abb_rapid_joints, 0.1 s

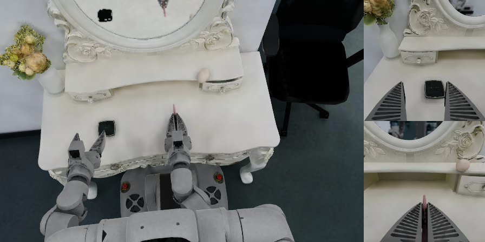R joints -101 -9 -34 -119 1 -15 -35, 467 -48 54, 94 0 -34, 0 -100 0, 9. L joints 123 18 -16 -159 -35 48 18, 396 274 125, 83 0 -56, 0 -100 0, 89. Camera -18 -42 1237, 37 -2 -93, -10 -100 -1
T_ROB_R: MoveAbsJ [-100.9,-8.9,-33.6,-119.0,1.3,-15.4,-34.9], vmax, fine, tool0;
T_ROB_R: g_MoveTo 8.6;
T_ROB_L: MoveAbsJ [123.0,18.5,-15.9,-158.5,-34.7,48.5,17.8], vmax, fine, tool0;
T_ROB_L: g_MoveTo 88.6;

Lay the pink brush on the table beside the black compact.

T_ROB_R: MoveAbsJ [-99.0,-8.6,-36.1,-117.3,0.3,-15.5,-33.7], vmax, fine, tool0;
T_ROB_R: g_MoveTo 0.0;
T_ROB_L: g_MoveTo 90.4;
